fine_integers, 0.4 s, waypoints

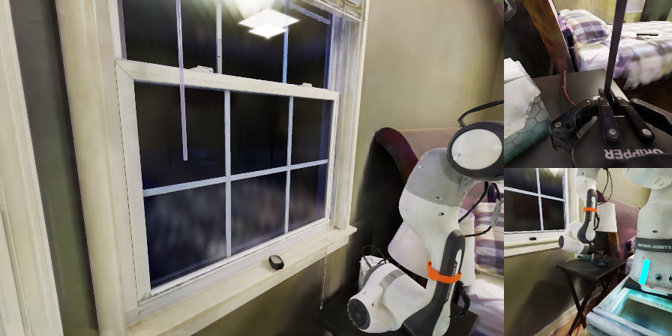R 362 -328 92, -24 -92 -31, -96 26 -4, 11. Camera 224 542 680, 74 -65 -20, -66 -75 1
36178,-32823,9237,11892,-15994,9080,1114

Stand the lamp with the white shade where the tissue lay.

40123,-24170,11586,10384,-15964,7978,0
